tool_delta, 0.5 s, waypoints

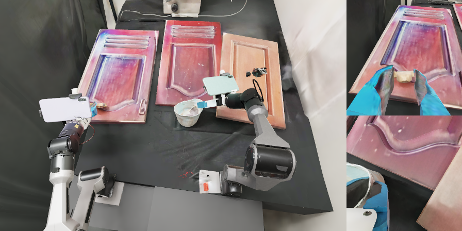R 125 791 489, -42 78 46, 90 28 35, 7. L -363 713 453, -11 53 84, 99 0 13, 24. Camera 883, -1 88 48, 100 1 0

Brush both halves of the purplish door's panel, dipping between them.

R500500500500500500498 L490499514501501499476
